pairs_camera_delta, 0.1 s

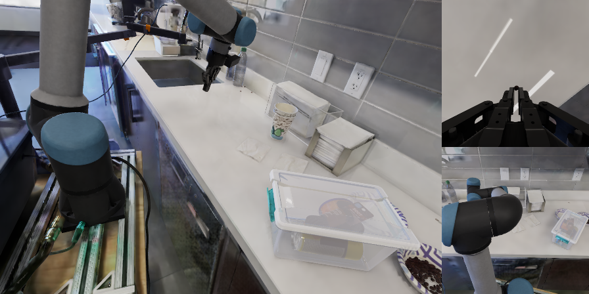R -58 -252 962, -33 72 61, -41 48 -78, 6. Camera 478, 12 -81 -57

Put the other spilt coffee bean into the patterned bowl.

position x=+24 y=-17 z=-73 rotation rx=-1.0 ry=+0.3 rz=-3.3 grip=-6
